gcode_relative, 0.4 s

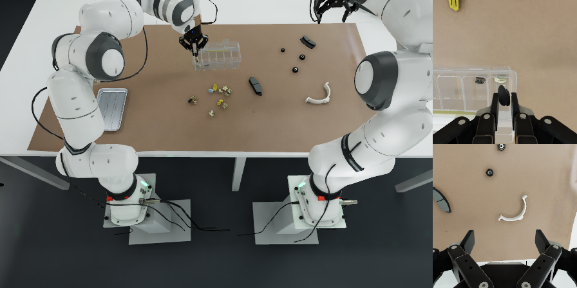R 520 -410 337, -6 -6 -100, -3 -100 6, 87. L 606 126 111, -1 0 -100, -9 100 0, 17. Camera -302 3 987, 43 2 -90, 1 -100 -2

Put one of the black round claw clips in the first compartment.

T1 G91 G1 X0.0 Y0.0 Z0.0 A0.0 B0.0 C0.0 S87.6
T2 G91 G1 X0.4 Y0.0 Z-10.1 A-0.1 B0.0 C0.0 S0.0
